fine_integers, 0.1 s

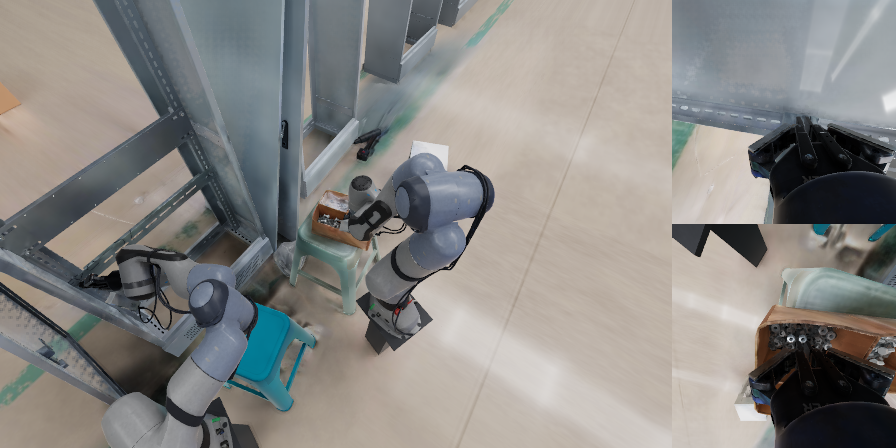R 304 -471 59, 6 -8 -100, 74 67 -1, 10. L 656 511 123, 50 86 -11, -5 16 99, 11. Camera -227 20 1208, 44 -31 -84, -58 -82 0
30400,-47114,5882,12392,27925,-721,1035,65645,51083,12314,4202,20264,17507,1078

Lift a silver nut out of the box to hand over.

29789,-46615,6184,12410,27980,-623,28,65628,51084,12313,4203,20264,17509,41
